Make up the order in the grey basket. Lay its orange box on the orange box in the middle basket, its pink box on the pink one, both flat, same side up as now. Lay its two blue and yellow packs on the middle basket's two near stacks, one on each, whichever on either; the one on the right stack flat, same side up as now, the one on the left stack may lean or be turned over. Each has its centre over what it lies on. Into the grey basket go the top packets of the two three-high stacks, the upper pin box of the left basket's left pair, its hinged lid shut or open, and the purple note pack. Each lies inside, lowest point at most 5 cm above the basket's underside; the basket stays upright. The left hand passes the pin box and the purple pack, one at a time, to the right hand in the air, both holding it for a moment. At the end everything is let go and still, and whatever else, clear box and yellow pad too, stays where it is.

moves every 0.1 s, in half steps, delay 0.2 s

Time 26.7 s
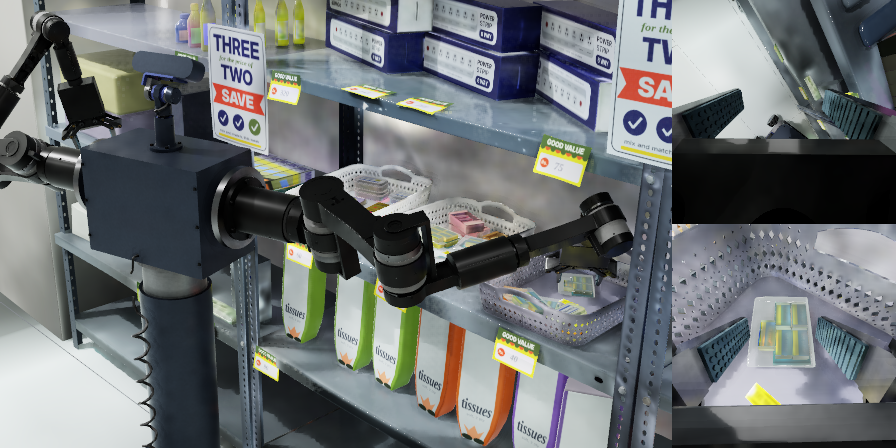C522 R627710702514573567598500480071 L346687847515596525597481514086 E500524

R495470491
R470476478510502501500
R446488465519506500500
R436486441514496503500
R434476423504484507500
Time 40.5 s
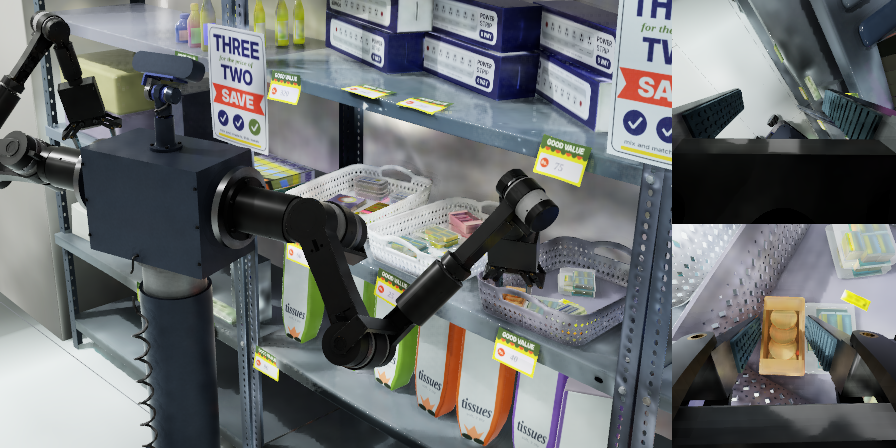C522 R590708683516584552594502467049 L346687847515596525597481514086 E500524

R500500500500500500492
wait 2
R501480494502500499490
R501462490504500500490
R522448512521498496490
R543442532536494494490
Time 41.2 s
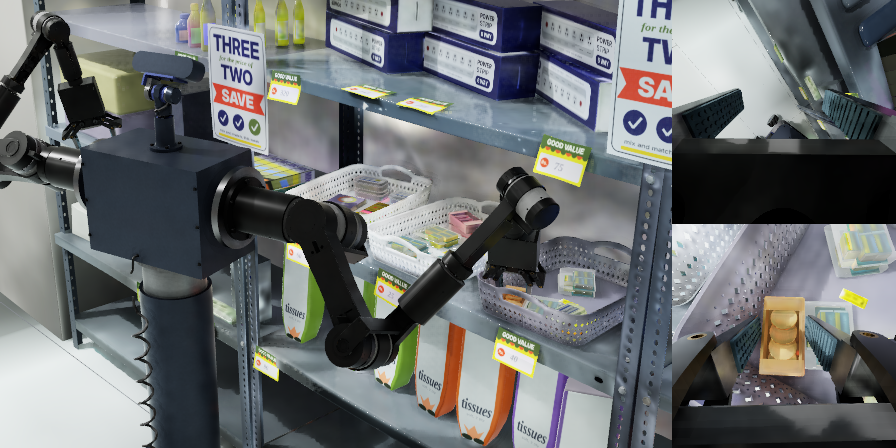C522 R590706682516584552594503467049 L346687847515596525597481514086 E500524

R545442550544484494490
R540442562545476493490
R522452559540476497490
R507464554531476500490
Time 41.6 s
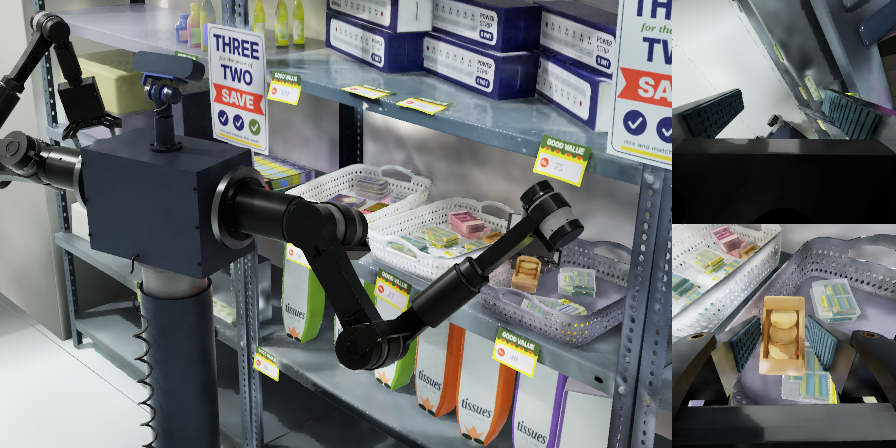C522 R599692692512562578598507480049 L346687847515596525597481514086 E500524

R500466557524476501490
R495468561521476504490
R484472589514462501490
R477474612510452496490
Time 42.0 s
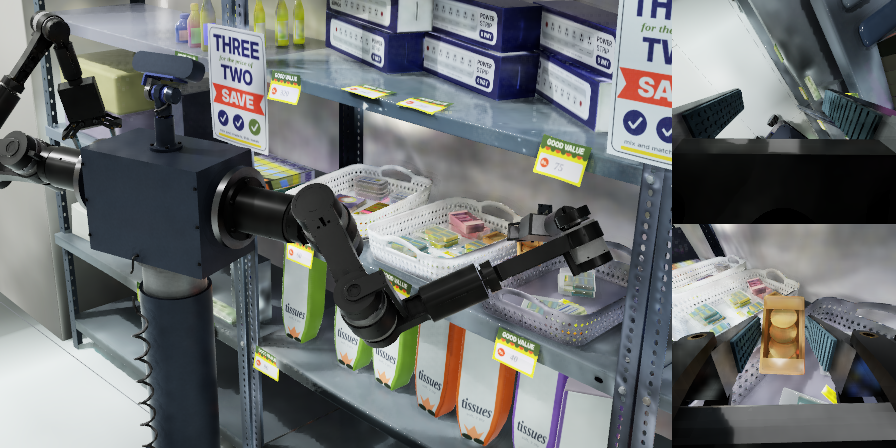C522 R600683704496544590600508500049 L346687847515596525597481514086 E500524

R473484627505446492490
R471494628501444490490
R472510630495448489490
R478522629490454487490
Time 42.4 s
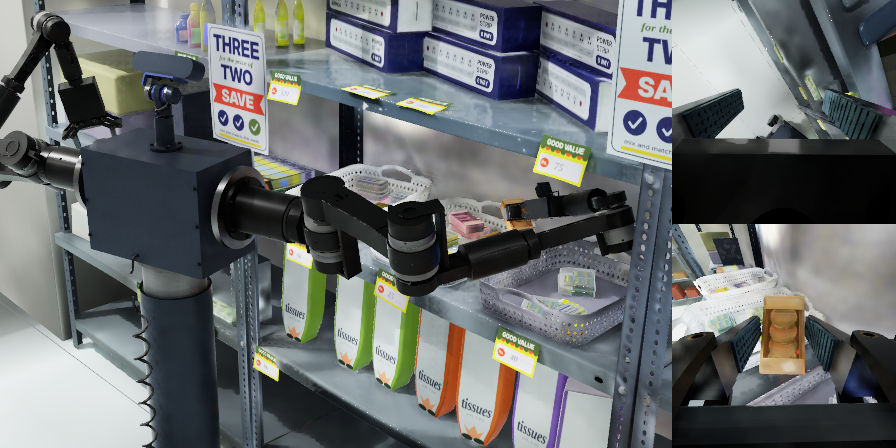C522 R595679729465541584592501538049 L346687847515596525597481514086 E500524

R493548610478468488490
R505570593467482485490
R510568559469494484490
R507558535475500485490
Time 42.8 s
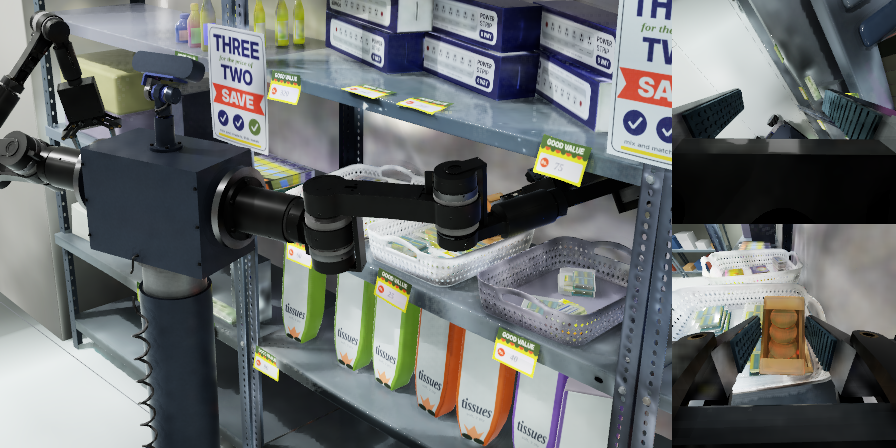C522 R594687750451555568581499558049 L346687847515596525597481514086 E500524

R505542516483502487490
R496530509487500489490
R498516504494500494514
R499504503500500500513
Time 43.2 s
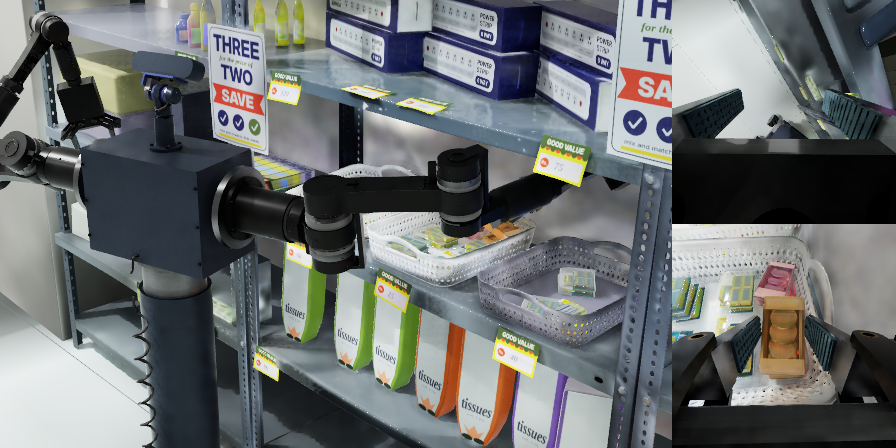C522 R595700757457571556580502559049 L346687847515596525597481514086 E500524

R500500500500500500511
hold
hold
hold
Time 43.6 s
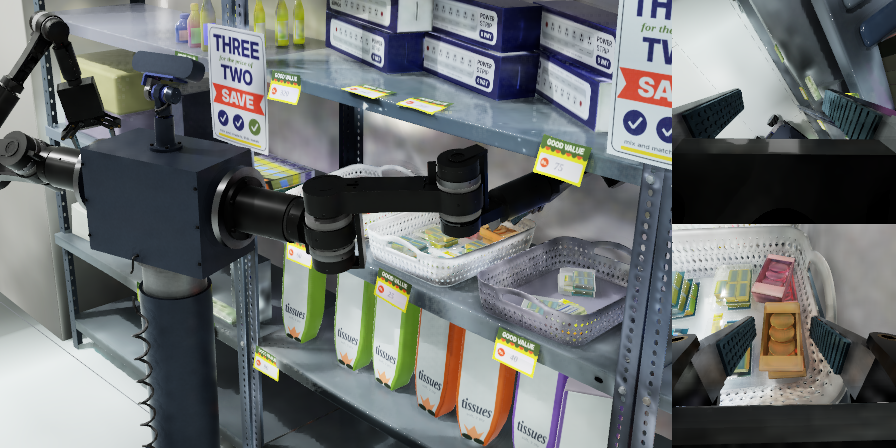C522 R595701758458572555580501559060 L346687847515596525597481514086 E500524

hold
R502480492506500506500
R506462482514500512500
R506466445519504512500
R504474411520506509500
